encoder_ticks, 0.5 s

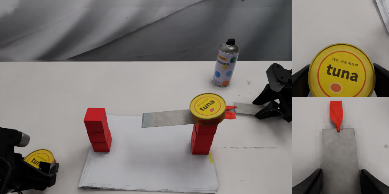R joints -19 134 -97 40 67 -116, 451 -320 14, 13 56 -82, 98 -21 1, 46. L joints -10 89 -10 3 -25 -2, 263 258 40, 66 -11 -74, -18 -98 -2, 72. Camera 10 -13 488, 73 4 -69, 1 -100 -4
1829,3573,940,2500,2808,726,46,1933,3063,1939,2086,1768,2030,72

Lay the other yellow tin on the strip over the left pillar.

1963,3407,981,2527,2773,886,0,1861,2848,1769,1980,2198,2273,32
